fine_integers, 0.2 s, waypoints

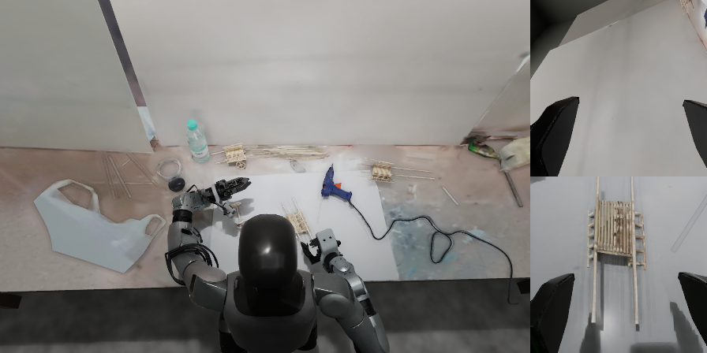R 194 -147 67, 73 35 -58, 39 -92 -6, 73. L 348 69 168, 33 -93 16, 33 -5 -94, 75. Camera -116 26 1069, 47 -1 -88, 1 -100 2
19377,-14732,6679,-25537,-4815,-12917,7302,34802,6897,16777,-362,17722,-19785,7453

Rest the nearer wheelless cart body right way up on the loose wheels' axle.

19500,-14212,6577,-25425,-4788,-13031,7236,34904,6527,17005,-117,17536,-20018,7474
